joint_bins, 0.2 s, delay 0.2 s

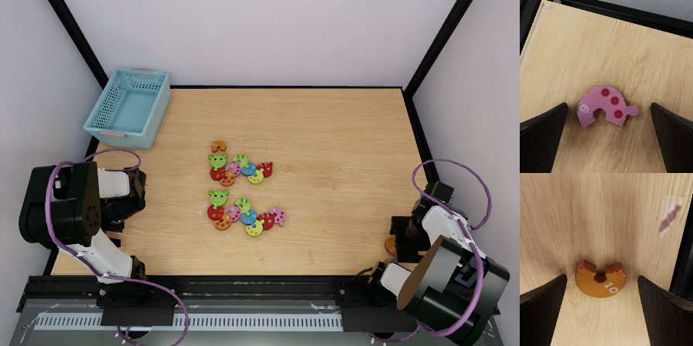R joints -32 68 26 -43 13 63, 126 -394 18, -3 -25 -97, -99 11 0, 75. L joints 7 98 34 -39 -58 -105, 166 456 20, -23 83 -50, 96 27 1, 88. Camera -119 -3 849, 50 0 -86, 0 -100 0

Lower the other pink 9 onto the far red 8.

128 128 128 128 128 128 214 128 129 129 128 126 126 243
